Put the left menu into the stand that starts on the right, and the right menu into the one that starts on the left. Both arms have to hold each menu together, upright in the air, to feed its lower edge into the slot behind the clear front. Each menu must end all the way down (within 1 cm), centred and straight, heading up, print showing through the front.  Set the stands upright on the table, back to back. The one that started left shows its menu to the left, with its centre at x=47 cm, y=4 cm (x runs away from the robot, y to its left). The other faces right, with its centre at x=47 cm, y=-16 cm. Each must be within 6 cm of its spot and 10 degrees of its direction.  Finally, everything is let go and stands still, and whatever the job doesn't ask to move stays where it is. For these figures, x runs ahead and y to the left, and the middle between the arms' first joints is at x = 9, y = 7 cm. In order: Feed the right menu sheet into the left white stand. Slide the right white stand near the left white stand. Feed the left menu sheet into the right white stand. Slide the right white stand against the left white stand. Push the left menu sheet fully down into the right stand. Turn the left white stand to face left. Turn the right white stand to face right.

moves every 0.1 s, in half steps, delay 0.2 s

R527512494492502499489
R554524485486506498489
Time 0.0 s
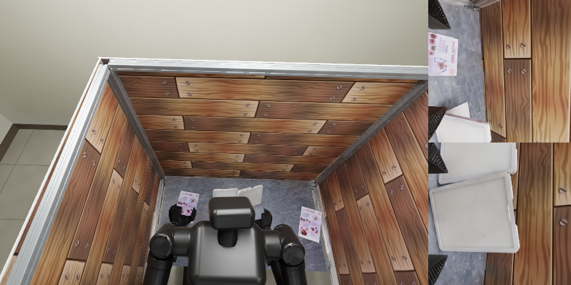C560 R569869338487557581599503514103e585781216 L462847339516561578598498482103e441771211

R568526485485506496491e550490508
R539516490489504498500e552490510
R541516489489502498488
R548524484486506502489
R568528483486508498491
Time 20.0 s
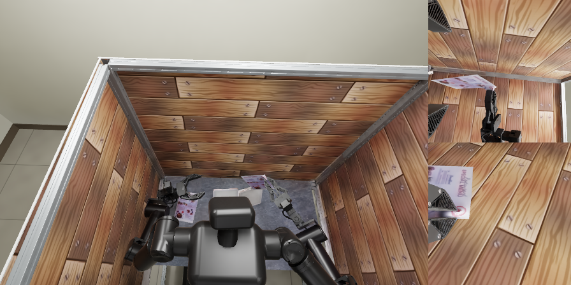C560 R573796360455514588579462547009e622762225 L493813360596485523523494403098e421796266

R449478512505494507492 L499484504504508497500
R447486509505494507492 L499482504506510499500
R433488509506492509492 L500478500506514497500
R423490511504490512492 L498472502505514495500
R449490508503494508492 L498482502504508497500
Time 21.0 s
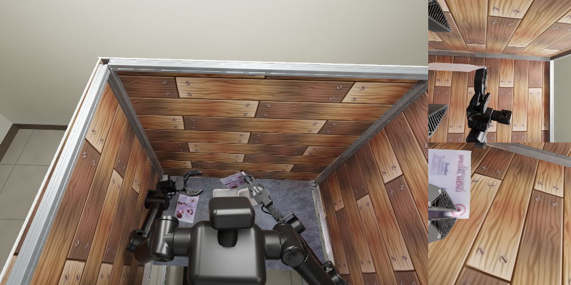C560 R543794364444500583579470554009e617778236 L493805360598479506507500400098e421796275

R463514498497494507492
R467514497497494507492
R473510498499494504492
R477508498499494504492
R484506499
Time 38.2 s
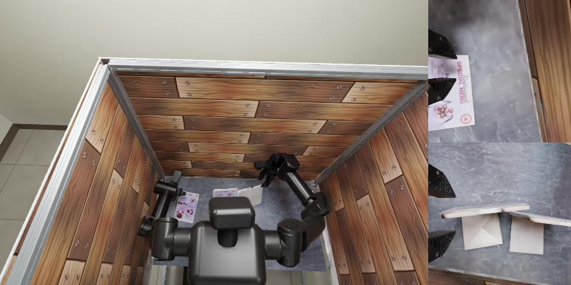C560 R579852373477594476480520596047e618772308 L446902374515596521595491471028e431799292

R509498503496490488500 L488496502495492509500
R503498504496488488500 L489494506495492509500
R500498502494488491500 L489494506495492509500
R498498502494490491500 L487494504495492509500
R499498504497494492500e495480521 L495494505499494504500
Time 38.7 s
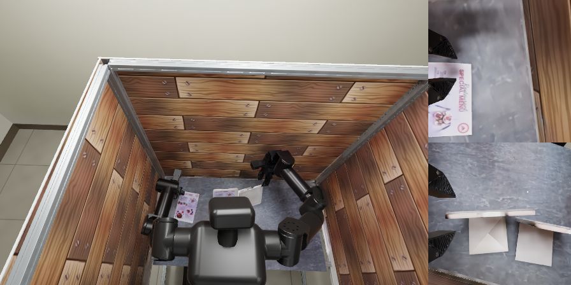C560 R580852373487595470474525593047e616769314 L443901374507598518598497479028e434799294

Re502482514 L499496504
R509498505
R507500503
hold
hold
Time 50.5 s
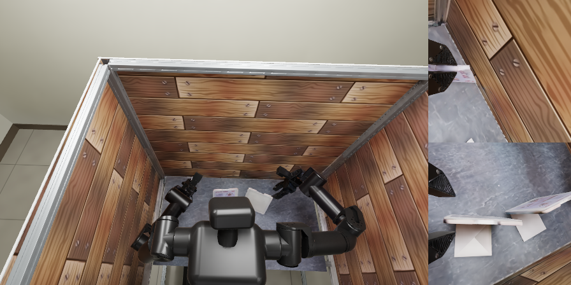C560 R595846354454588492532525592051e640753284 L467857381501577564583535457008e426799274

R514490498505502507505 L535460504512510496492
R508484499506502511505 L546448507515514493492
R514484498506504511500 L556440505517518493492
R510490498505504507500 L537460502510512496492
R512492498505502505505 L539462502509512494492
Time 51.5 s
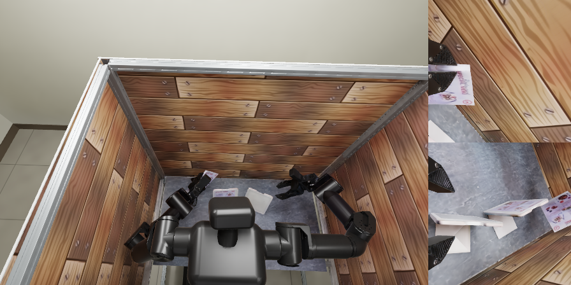C560 R597837354437577503530520593061e644744277 L488835382523560577575539447008e419795274

R512484496506504513500 L561442504516518489492
R510492496503502508500 L537460504511510494492
R511494494503502506506 L542464499509512494492
R506484497506504511506 L557450503515516491492
R511486494506504513500 L563444502516518489492
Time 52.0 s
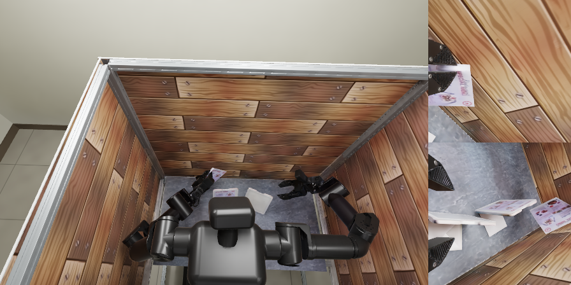C560 R598833354430571509530518594066e644742276 L498825383535551579571541443008e416794275

R511494494503502508500 L541464501511512492492
R509494494503502506505 L541466501509512492492
R505484495506504511505 L555458499513516490492
R511484492506504513500 L563448500515520490492
R511494492503502506500 L540468499509512492492
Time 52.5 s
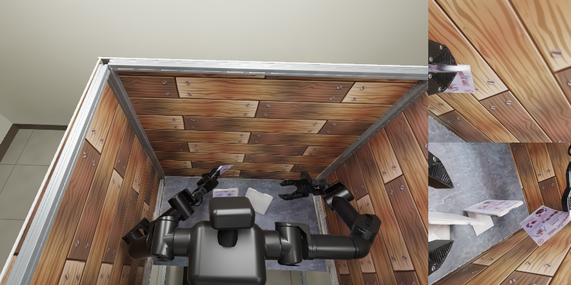C560 R598829354423562514530516594073e645741275 L511816382548539579567542438008e416793278

R509492494503504506505 L542466499511512492492
R506482497506504511505 L558460495513516490492
R509486492506504511500 L568454495512520488492
R507494493503504508500 L546466499509512490492
R509492490503502508505 L544468497509512490492
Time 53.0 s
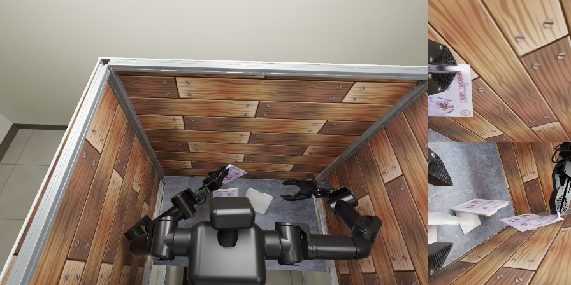C560 R599824353418553519531513594078e645740274 L524807381562527574561543433008e417794281

R507484493508504511505 L561462490508518489492
R509484492508504511500 L569460491510520486492
R509494492503502506500 L548468496509512490492
R507490495503504508506 L547476492505512491492
R505482493506504511505 L564470483506520487492
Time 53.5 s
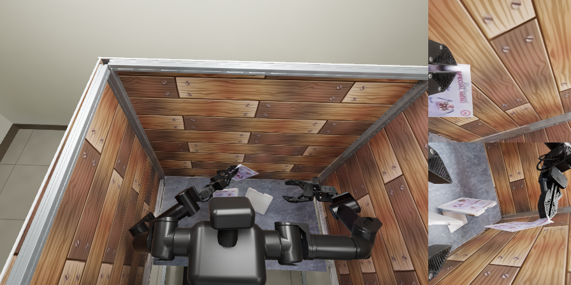C560 R600820352414545524532511594083e645740273 L537800379573516567556543429008e420795286

R508484487506504511500 L572466482506522485492
R507490493505504507500 L547476490505512491492
R508490489505504507506 L548480484501514492492
R509480490508504511505 L563482474498520488492
R510482484508504511500 L572480472498522486492e545514515
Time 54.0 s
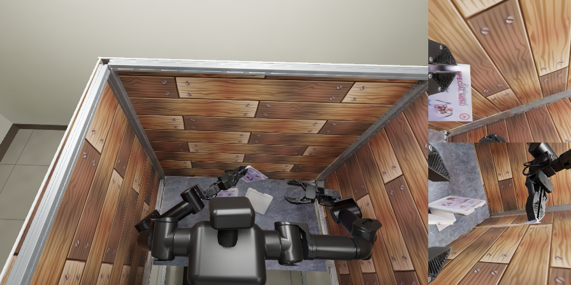C560 R601815351411535529534508594088e645741272 L550796376582508556549540423008e426797290

R507492491503502506500 L544484485498514490492
R506492487503502506500 L539492479494514491492
R509478490510504511500 L546500470490518491492
R508484485508504509500 L548498470490516491492
R504492489503504506500 L533492480495510493492
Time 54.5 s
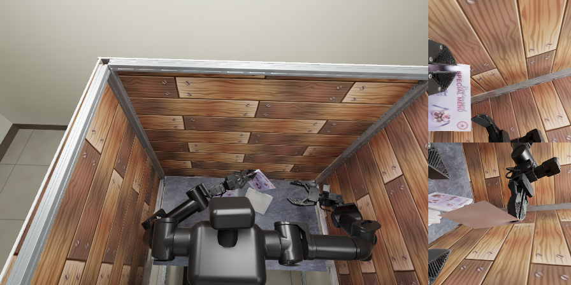C560 R603810348409524534536504593092e645741271 L562796369591504542539533414008e433799292

R504492489503502506500 L525496480493510493492
R507488491505502505500 L523500480491510495492
R507492493505502503500 L519502483491508497492
R505494491503502504500 L516498485493506497492
R505494493 L514496488495506497492
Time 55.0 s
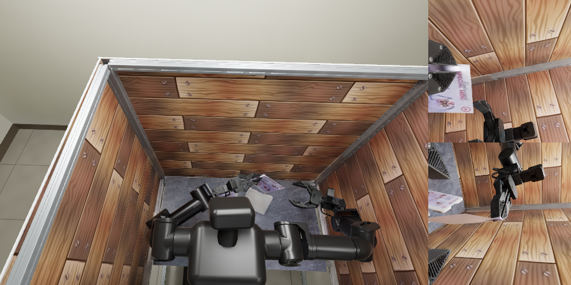C560 R604806346409517537538502593092e645742271 L569799364594503534532524408008e437800293

R503496493503502504500 L514496488495506497492
R503492495 L512496488495504497492
R503496493503502504500 L512494488495504497492
R503496495 L512496488495506497492
L509494492
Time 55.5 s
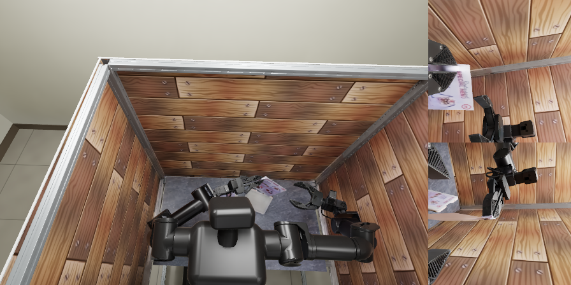C560 R604804345409513539539500592092e645742270 L571800361595504530529518406008e439801293

L506490497
L506488499
L504488499
L502492500
L502496500
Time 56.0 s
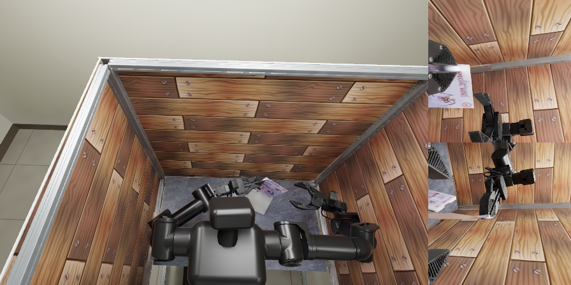C560 R604804345409512539540500592092e645742270 L573801360596503528527516405008e439801293

L502496500
hold
hold
hold
hold
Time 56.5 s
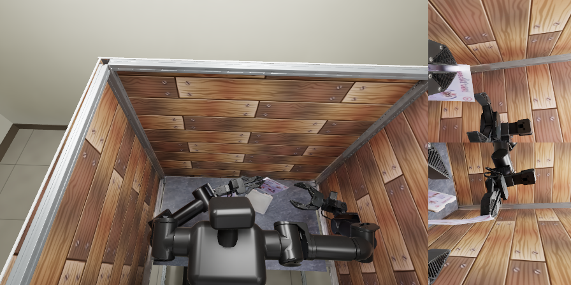C560 R604804345409512539540500592092e645742270 L573800360596503528527517405008e439801293

hold
hold
hold
hold
hold
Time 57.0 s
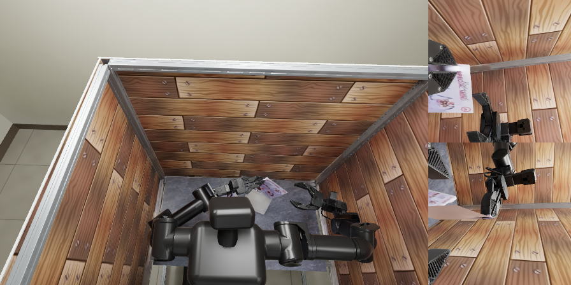C560 R604804345409512539540500592092e645742270 L573800360596503528527517405008e440801293

hold
hold
hold
R474500512
R449502523
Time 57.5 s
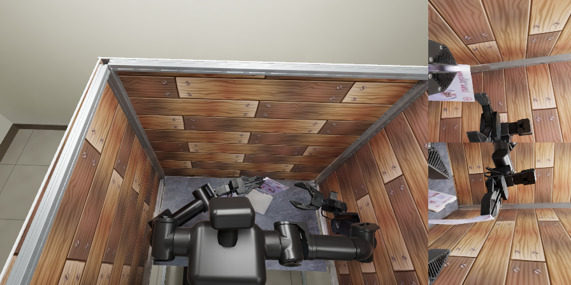C560 R604804345409512539540500592092e645742270 L573800360596503528527517405008e440801293

R443496523500498500500
R464494518
R495492507502500500476
R514494502502500500476
R520498501500500500460
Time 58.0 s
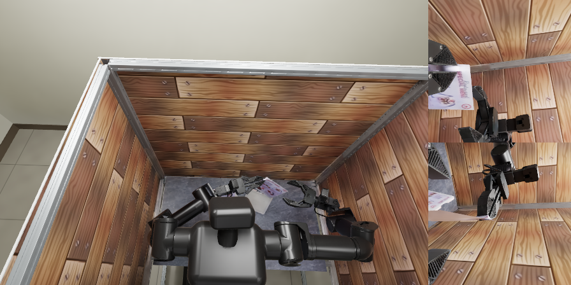C560 R596804348409513539539501592090e645742271 L573800360596503528527517405008e440801293

R521502505500500500468
R519502507500500500460
R518498511502500502467
R510496509502500502478
R501498506502500500470
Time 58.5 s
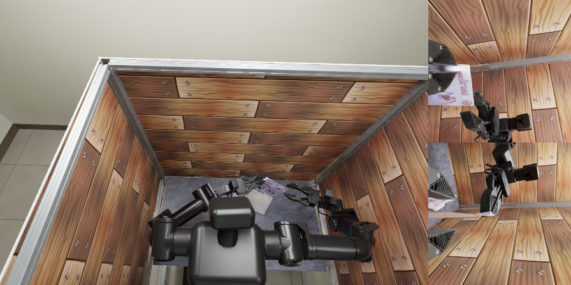C560 R601805348409513539539501592036e644742271 L573800360596503528527517405008e440801293

R499498504502500500477
R499496504500500500487
R499496504500500500492
R499496504502500500492
R500498502502500500492
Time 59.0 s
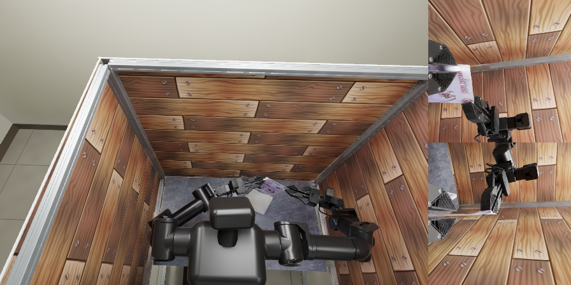C560 R602805349409513539539501592009e644743271 L573800360596503528527517405008e440801293

R498504500 L498504500
R498512500 L496510501
R498512502 L494514501
R496512503500500502492 L494516501
R496512501 L494516501500498502492
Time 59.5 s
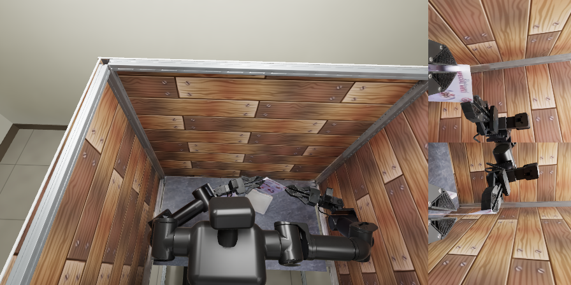C560 R602806349409513539539500592009e644745271 L573800360596502527527517405008e439801293

R496512499 L496516501
R500506500 L498510500e493496507
L498508500e493496507
L496504503
L496504503
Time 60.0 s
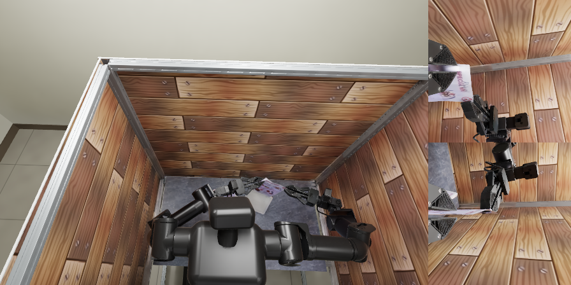C560 R601808350409512539539500592009e643748271 L572802360596503528527517405008e439801293

L496504503
L496504503
hold
hold
hold
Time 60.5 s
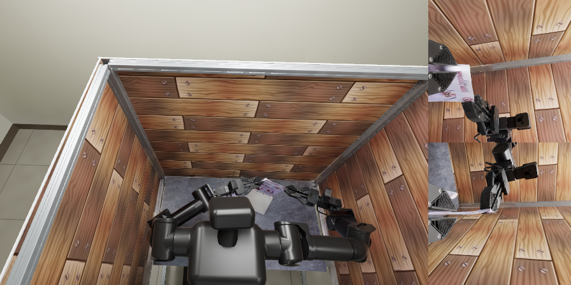C560 R601808350409512539539500592009e643748271 L572803360596503528527517405008e438801294

hold
hold
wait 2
R498508500 L500506500
R498514500 L500512500
R498514500 L500516500
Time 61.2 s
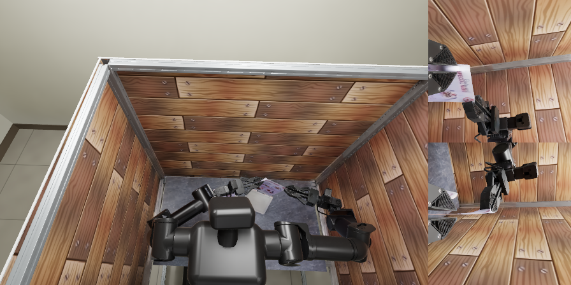C560 R601808350409512539539500592009e643748271 L572803360596503528527517405008e438801294

R500512500 L502514498
R500512500 L501514496
R500514500 L501514496
R498510500 L503512495
L503504495
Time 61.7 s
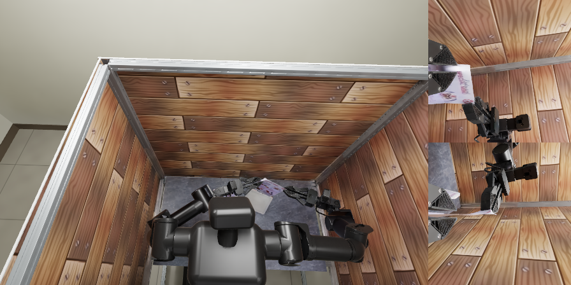C560 R601811350409512539539500592009e642751271 L571806361596503529528517406008e438801294

L503500495
L503500495
L503500495
L503500495
hold
hold
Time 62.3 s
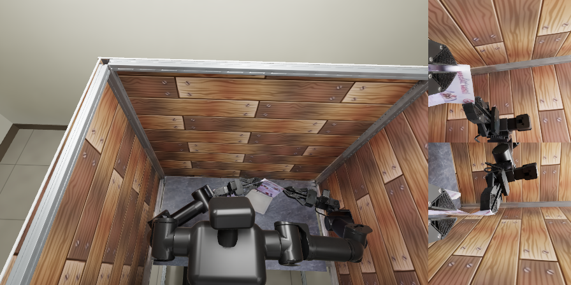C560 R601812350409512539539500592009e642752271 L571807361596503529528517405008e439801293

hold
hold
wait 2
R500490500 L500490500
R500482500 L500482500
R502478498 L498476502
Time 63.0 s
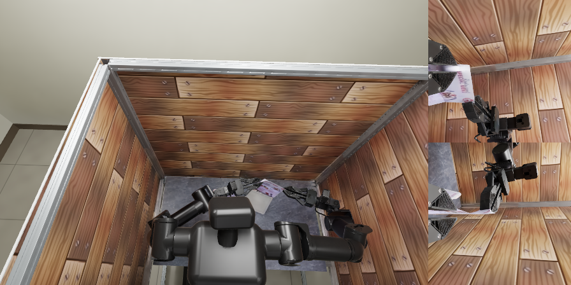C560 R601812350409512539539500592009e642752271 L572807360596503528527517405008e439801293

R501478496 L497478505
R499488496 L495486505
L495494505
L497500507
L497500507
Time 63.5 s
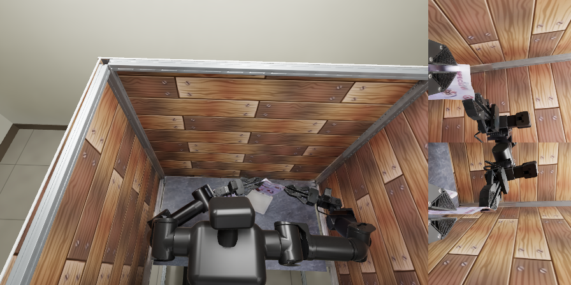C560 R601807350409512539539500592009e643748271 L572803360596503528527517405008e438801294

L497500507
L497498505
L499500504
hold
hold
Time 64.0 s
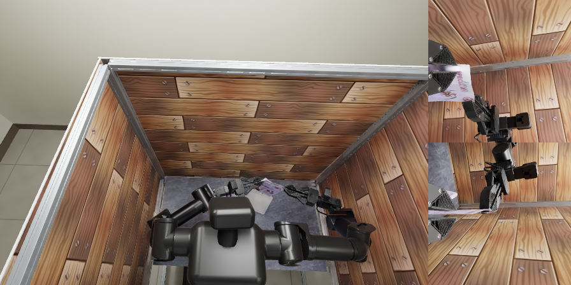C560 R601808350409512539539500592009e643748271 L572803360596503528527517405008e438801294

hold
hold
hold
R505502503 L502500502
R507504505500500502492 L505500505502500502492
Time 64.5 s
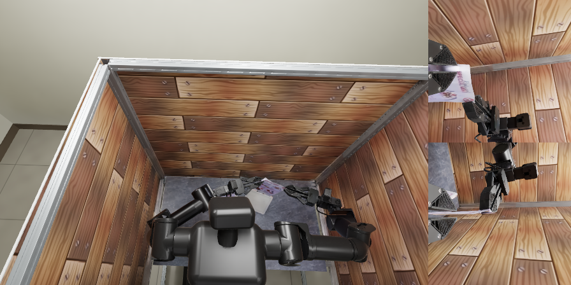C560 R601808350409512539539500592009e643748271 L572803360596503528527517405008e438800294

R505502505 L505498503
R501498506
R501496504 L504502497
R501498504
R501498504
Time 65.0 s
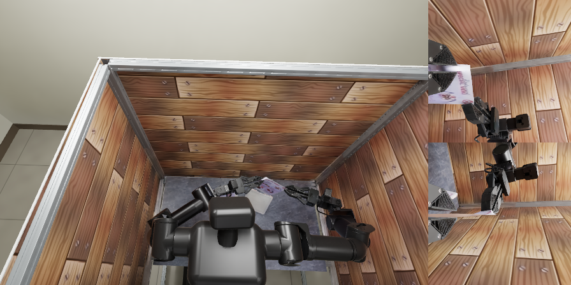C560 R601808350409512539539501592009e643749271 L572803361596504528527518406008e439800295

R501498504
hold
hold
hold
hold
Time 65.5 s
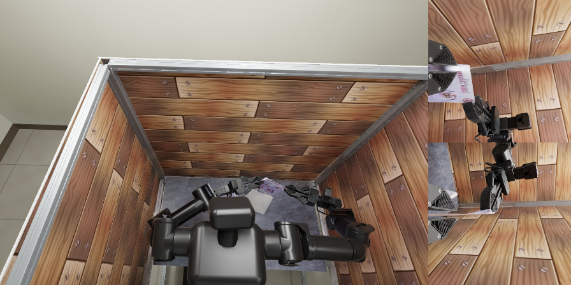C560 R602808350409511539539500592009e643749271 L572803361596504528527518405008e439800294

R495498497 L495500497
R493496493500500498492 L493498495498500498492
R495498493 L493500495
R499502494 L495502497
R499504496
R499504496
R499504496
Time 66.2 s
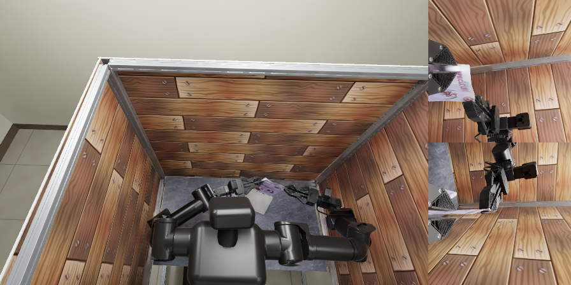C560 R601807350409512539539499592009e643748271 L572803360596503528527517405008e438800294

R499504496
hold
hold
hold
hold
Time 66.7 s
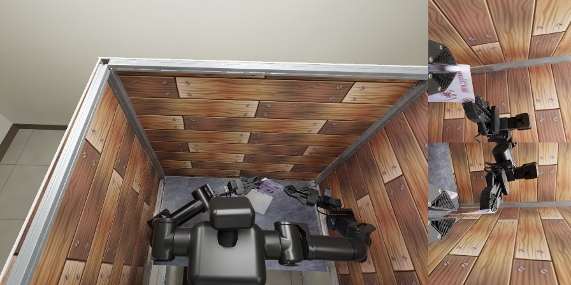C560 R601808350409512539539500592009e643748271 L571803360596503528527517405008e438800294

hold
R500506500 L502506500
R500512500 L502512500
R500514500 L502518500
R500512502 L504516497
R500508502 L504510497
R500508502 L504510497
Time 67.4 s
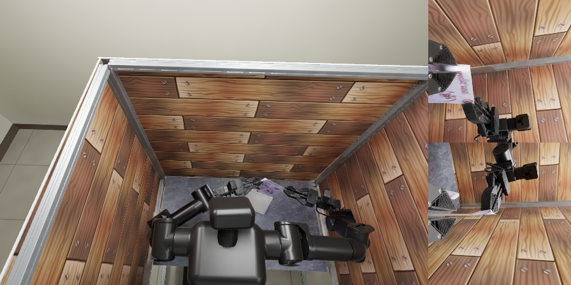C560 R601810349409512539539500592009e643750271 L571805361596503528528517405008e438801293

R500510502 L504512497
R500508502 L504510497
L504504497
hold
hold
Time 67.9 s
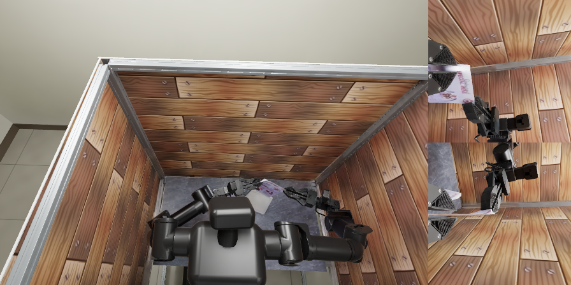C560 R601812349409512539539500592009e642752271 L571807360596503528528517405008e439801293

hold
hold
hold
hold
R493500509493500495492 L494510511495500495492
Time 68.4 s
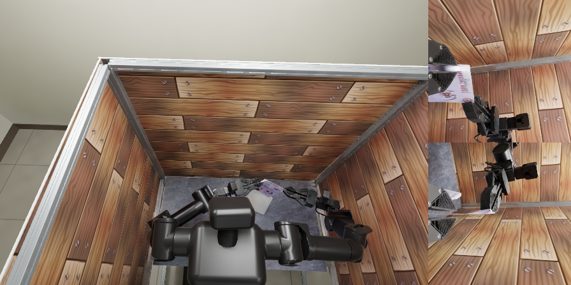C560 R601812349409512539539500592009e642752271 L572807360596503528527517405008e439801293

R487502518486500490492 L485520521488500490492
R485500523486498488492 L480528528484498488492
R483502523486498488492 L481526530484498488492
R483504523488498490492 L484528525486498490492
R487504520490498491492 L487524520489498492492
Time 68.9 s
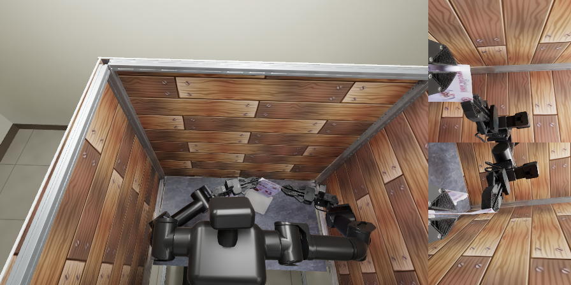C560 R598814353410522537539506592009e643747272 L569811364596499528528507404008e441801293

R490504516493500495492 L490522514491498493492
R495498509 L493510509495498497492
R495502507497500496492 L495510507496498499492
R495504509495500497492 L493510509495500497492e498496511
R495502509495500497492 L493512509493500497492e498496511
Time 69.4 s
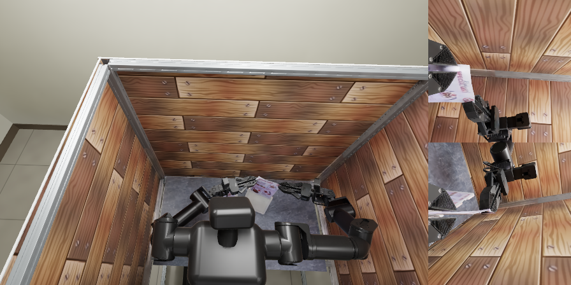C560 R596816356411530534539511591009e644744273 L566816367596496529529498404008e443802292

R495502509 L493512509496500499492
R493502509497498496492 L491510508496498499492
R493504509495498497492 L493510509495498497492
R495498509 L495506507
R497498505 L499502504
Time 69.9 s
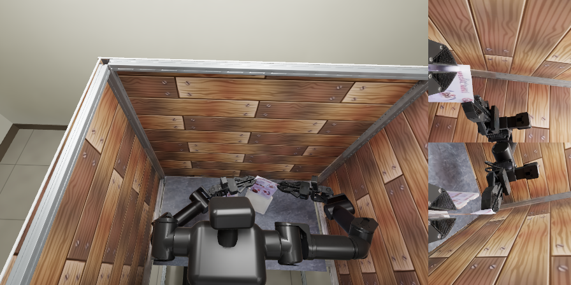C560 R595818358412534532539514591009e644744274 L565819368595494530529493405008e444802293

Le495496509
Le495496509
hold
L496500503
hold
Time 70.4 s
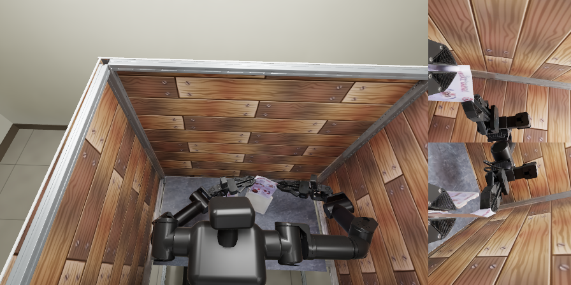C560 R594818359412535532539515591009e644744274 L565820369595494530529491405008e444802294

hold
hold
hold
hold
R499520504494500499492 L499524504494500501492
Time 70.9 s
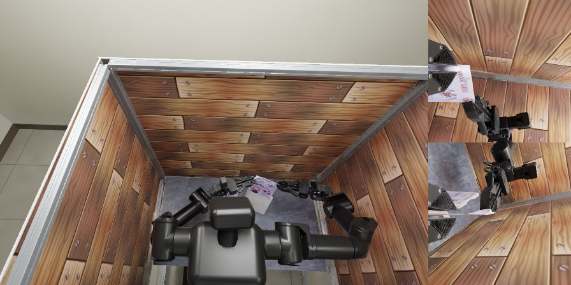C560 R594818359412535532539515591009e644745274 L565820369595494530529491405008e444802294

R495542509488500500492 L495548509488500500492
R496548513486500500492 L495558509484498499492
R497548517486500498492 L498556511484498499492
R497550509490500500492 L498558500488498500492
R496552499 L499556494494498501492
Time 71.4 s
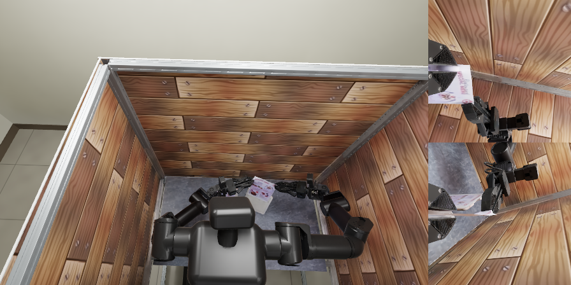C560 R593826360412538528538523590009e642751276 L563829371595496531530483406008e447802294

R498558490496500503492 L498558488494500501518
R498560488494500503492 L498560486494500503518e526500508
R497542492 L496532490496500503526e504498510
R497522496 L497502494498502500517
R499522496 L477476494500500500516
